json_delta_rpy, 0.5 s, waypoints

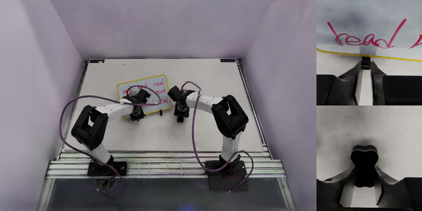R 303 -98 17, 33 -9 -94, -20 -98 2, 30. L 283 163 30, 37 15 -92, 32 -95 -2, 13. Camera -185 23 952, 51 1 -86, 0 -100 -2

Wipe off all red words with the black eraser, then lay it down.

{"right": {"position": {"x": -17.2, "y": -40.1, "z": 67.1}, "rotation": {"roll": 0.5, "pitch": -7.8, "yaw": 8.9}, "grip": 0.27}, "left": {"position": {"x": 19.2, "y": -53.4, "z": 2.3}, "rotation": {"roll": -0.4, "pitch": -0.5, "yaw": 0.2}, "grip": 0.01}}
